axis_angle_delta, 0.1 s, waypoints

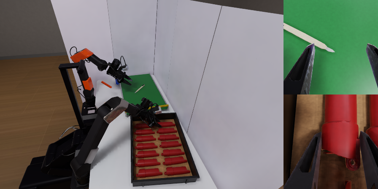R 486 -137 28, 76 -9 -64, -12 -99 0, 39. L 352 225 156, 79 -23 -57, -27 -96 1, 59. Camera 220 -787 781, 17 79 -59, 98 -22 0

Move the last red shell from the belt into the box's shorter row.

right position: -0.1 0.0 -0.2; rotation: -0.49 0.26 -0.83 0.3; gripper: 5.2
left position: 0.0 0.0 0.0; rotation: -0.84 -0.30 0.46 0.2; gripper: 5.9
